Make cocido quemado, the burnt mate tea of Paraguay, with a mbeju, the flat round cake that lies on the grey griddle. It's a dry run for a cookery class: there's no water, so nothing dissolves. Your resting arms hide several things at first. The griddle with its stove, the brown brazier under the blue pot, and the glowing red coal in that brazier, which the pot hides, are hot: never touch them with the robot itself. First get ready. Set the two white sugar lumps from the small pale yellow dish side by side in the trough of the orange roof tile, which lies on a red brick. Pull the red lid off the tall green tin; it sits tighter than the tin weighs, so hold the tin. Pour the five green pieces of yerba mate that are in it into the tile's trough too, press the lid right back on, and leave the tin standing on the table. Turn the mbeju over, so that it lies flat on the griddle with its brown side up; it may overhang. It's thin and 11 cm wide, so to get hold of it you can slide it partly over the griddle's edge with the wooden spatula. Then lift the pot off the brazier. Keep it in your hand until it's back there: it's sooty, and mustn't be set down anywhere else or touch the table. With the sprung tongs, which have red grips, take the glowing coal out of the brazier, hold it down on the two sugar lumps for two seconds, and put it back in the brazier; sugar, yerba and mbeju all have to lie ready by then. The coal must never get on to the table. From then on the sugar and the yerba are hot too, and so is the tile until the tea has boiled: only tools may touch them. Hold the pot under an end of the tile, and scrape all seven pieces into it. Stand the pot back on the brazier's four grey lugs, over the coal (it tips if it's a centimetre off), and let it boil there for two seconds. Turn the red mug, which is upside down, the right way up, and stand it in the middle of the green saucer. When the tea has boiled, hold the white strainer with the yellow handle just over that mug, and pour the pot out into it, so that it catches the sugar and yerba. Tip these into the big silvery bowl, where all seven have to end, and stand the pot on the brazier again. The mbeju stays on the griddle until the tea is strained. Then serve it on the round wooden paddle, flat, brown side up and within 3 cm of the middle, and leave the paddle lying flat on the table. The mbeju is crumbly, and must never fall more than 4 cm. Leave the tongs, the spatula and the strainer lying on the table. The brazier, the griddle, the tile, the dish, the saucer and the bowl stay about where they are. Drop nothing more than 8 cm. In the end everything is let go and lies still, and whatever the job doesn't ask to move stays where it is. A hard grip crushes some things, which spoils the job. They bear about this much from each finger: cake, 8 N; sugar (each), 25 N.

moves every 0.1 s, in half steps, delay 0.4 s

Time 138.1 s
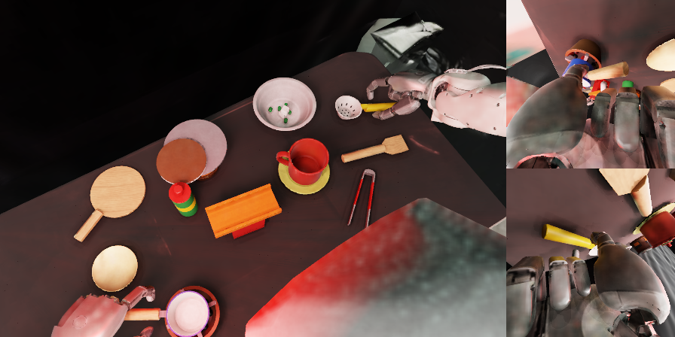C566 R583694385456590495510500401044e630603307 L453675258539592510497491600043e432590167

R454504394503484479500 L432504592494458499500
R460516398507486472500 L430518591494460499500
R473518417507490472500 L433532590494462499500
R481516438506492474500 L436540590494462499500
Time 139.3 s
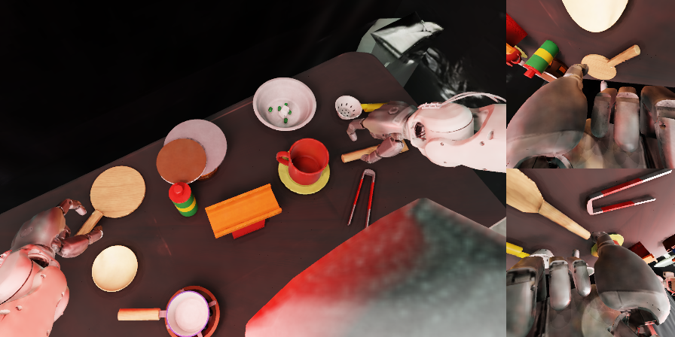C566 R567688351482598492530498405044e643593298 L415682305526592528424502565043e427593205

hold
hold
hold
R501514498500504500500 L503516502
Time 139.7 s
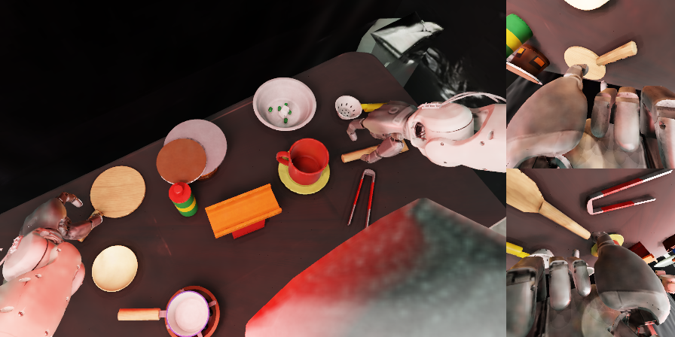C566 R567688351482598492530498405044e643593298 L410689311522593530415503552043e430598215

R503528499500506500500 L504532505
R501540498 L503542502
R498546499 L502544501
R499540497 L502536501
R499532497 L502528501
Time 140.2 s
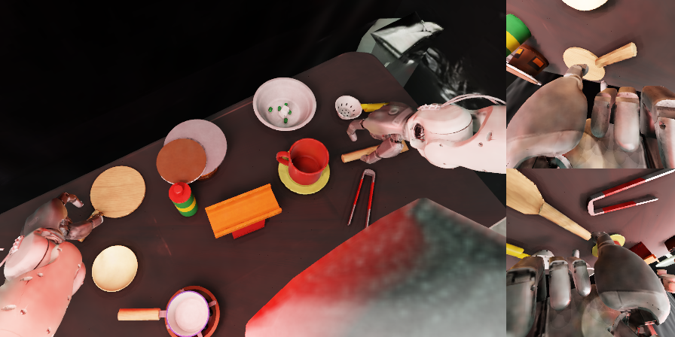C566 R567690351482598493528498404044e642594299 L410691311522593530415504552043e431600216

R498518499500500500460 L500514500502500501460
R498506499500500500460 L502504501502500501460
R500500500500500500482 L500500500500500500484
R501500498500500500486 L500500500500500500486
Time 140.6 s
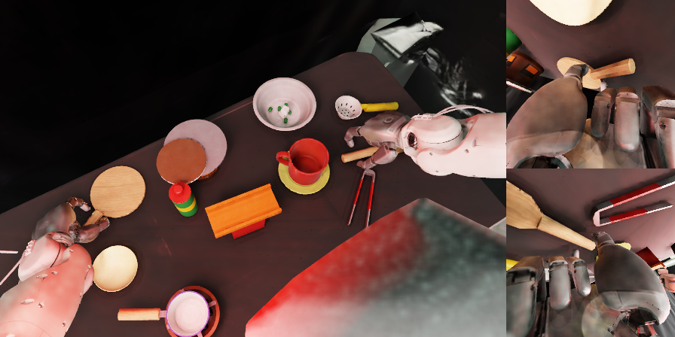C566 R567698351482598493528498404044e639596302 L410699312522593530415504552043e433605219

R501500498500500500486 L500500500500500500486
R500500500500500500486 L500500500500500500486
hold
hold
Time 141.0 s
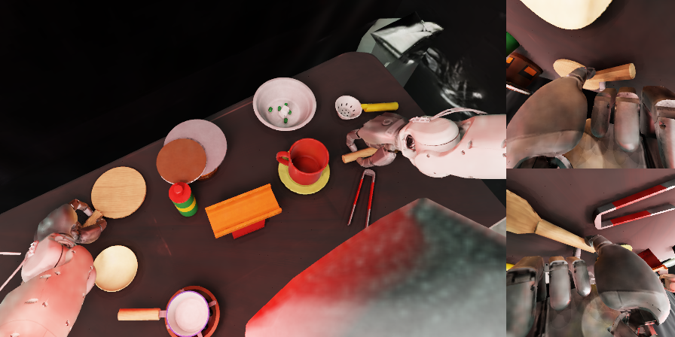C566 R567699351482598493528498404017e638597302 L410700312522593530415503552016e433605219

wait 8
R500474500 L500478500
R500450500 L500456500
R483428513494502510490 L508438498499504502490
R466418519485500521490 L521432492499508502490
R440412523479500532490 L524442491500514500490
R420410525476502537490 L526458492500520500490
R404414520475504539490 L515478495500512500490
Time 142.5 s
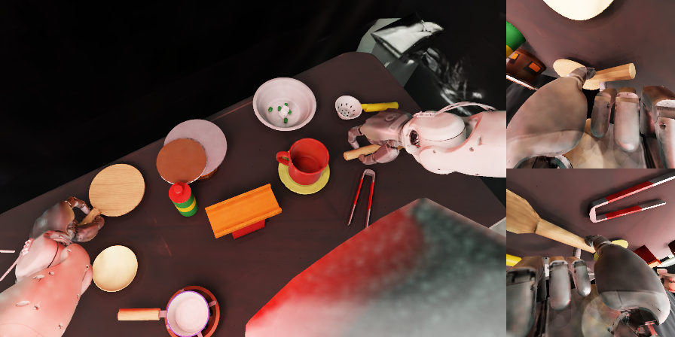C566 R566692351480598491528497404017e640595300 L411694312522593530415503553016e432602217

R399422515475504539490 L501492498
R393430509474504540490
R390434505474506540490
R386440500476508541490
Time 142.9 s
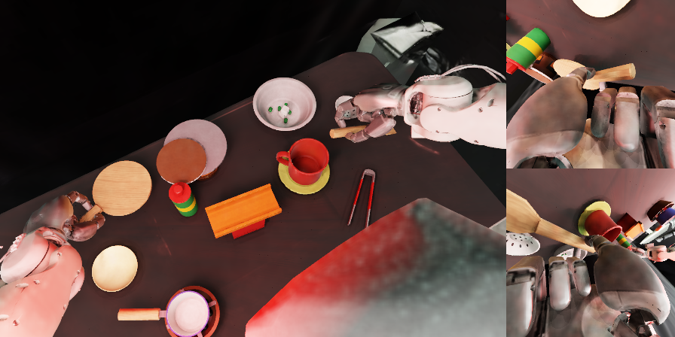C566 R552674356458588477528488405017e639593301 L417684310525593527421503561016e429594212

R384444496476508541490
R382450491473508542490
R381454490474510545490
R379460484472512548490
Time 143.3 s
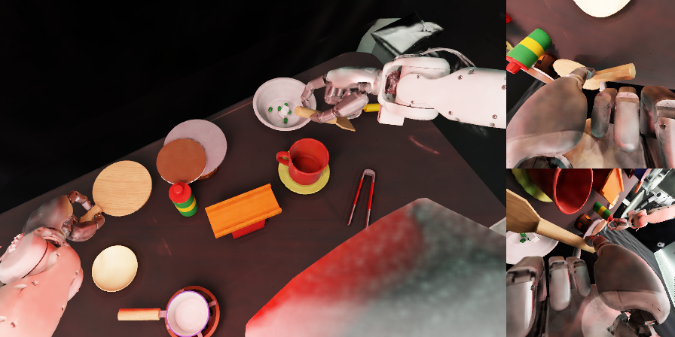C566 R530658358433565464528478407017e631594308 L417683310525593527421503562016e429594212

R378462479470514552490
R387472475472514551490
R398480472474514552490
R424488476478512541490
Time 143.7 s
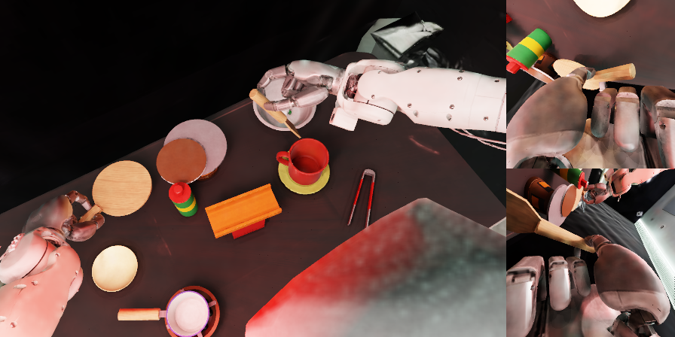C566 R505647357413531461530470409017e618601313 L417683310525593527421503562016e429594212

R443494478483508529490
R473496491491504516490
R492500493
hold
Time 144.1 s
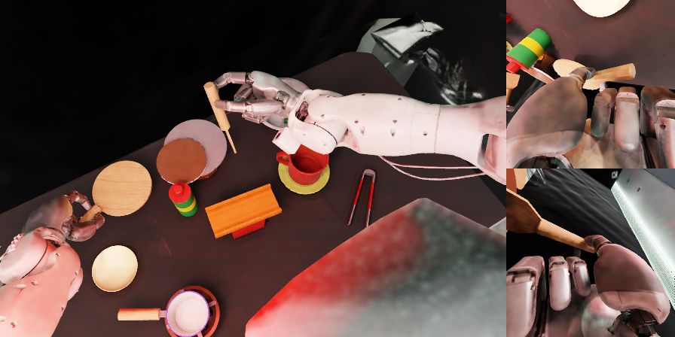C566 R482641353405489469533464413017e603613314 L417683310525593527421503562016e429594212

hold
hold
hold
R498510499499504497490 L507502504503496502490
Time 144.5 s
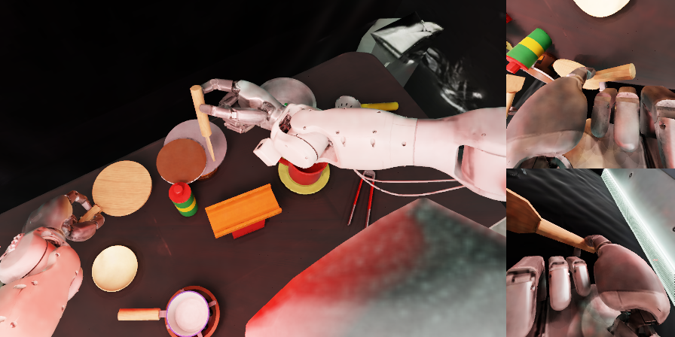C566 R477641350406478472534462414017e597619313 L417683310525593527421503562016e429594212

R495520497499506495490 L512504507507490504490
R495530497 L528502516503494502490
R497534498 L541498522
R499522497 L538494522
R499506497e503520490 L531494518
Re506518490 L521488512
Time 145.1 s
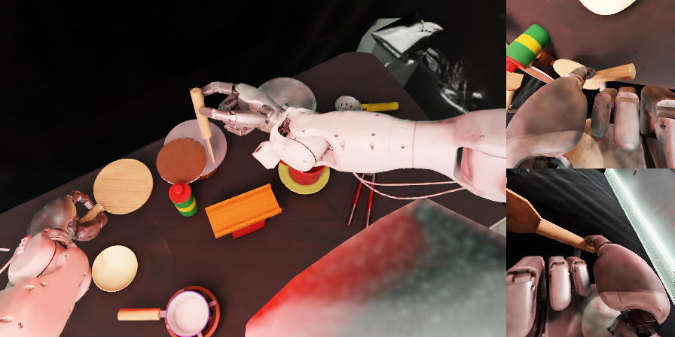C566 R477643350405480475531461413017e597620312 L419684311522593530419501558016e429594212

R499504497 L512482507
L503488502
L502498501
hold
